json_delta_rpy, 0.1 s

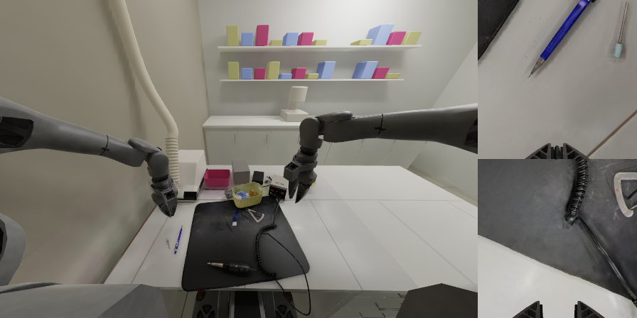R 325 -228 179, 0 0 -100, 85 53 0, 23. L 327 374 65, 3 10 -99, -70 71 5, 5. Base. Camera -118 26 646, 86 0 -50, 0 -100 0

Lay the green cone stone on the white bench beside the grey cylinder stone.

{"left": {"position": {"x": -21.8, "y": 8.0, "z": -6.7}, "rotation": {"roll": -1.7, "pitch": 0.5, "yaw": 5.3}, "grip": 0.00}}
